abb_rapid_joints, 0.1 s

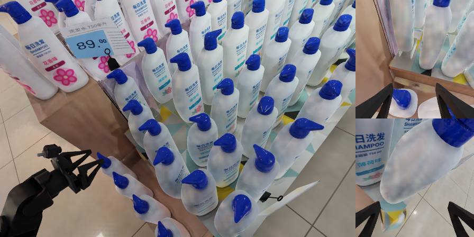R joints -12 -11 -27 -116 15 56 61, 444 -229 135, 80 0 -60, 29 -87 39, 99. L joints 5 -6 0 113 10 -2 -55, 463 207 151, 89 -10 -44, -9 -99 4, 62. Camera 440 -205 597, 43 42 -80, 46 -86 -21
T_ROB_R: MoveAbsJ [-11.7,-11.2,-26.6,-115.7,14.8,55.6,61.2], vmax, fine, tool0;
T_ROB_R: g_MoveTo 99.3;
T_ROB_L: MoveAbsJ [5.3,-5.9,0.3,113.0,10.4,-1.7,-54.6], vmax, fine, tool0;
T_ROB_L: g_MoveTo 62.2;

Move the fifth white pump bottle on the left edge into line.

T_ROB_L: MoveAbsJ [15.1,-8.9,-0.7,111.7,15.1,-4.7,-63.6], vmax, fine, tool0;
T_ROB_L: g_MoveTo 65.0;
